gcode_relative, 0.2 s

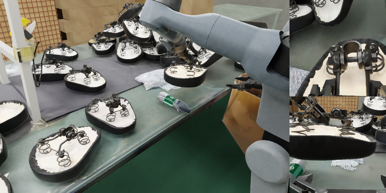R 367 -217 176, 96 13 -24, 14 -99 2, 103. L 589 -132 225, 23 -68 -70, -97 -19 -13, 49. Camera -161 756 661, 69 -53 -49, -61 -79 1

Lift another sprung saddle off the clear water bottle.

T2 G91 G1 X-4.3 Y-21.9 Z-2.6 A0.6 B0.4 C0.2 S7.3
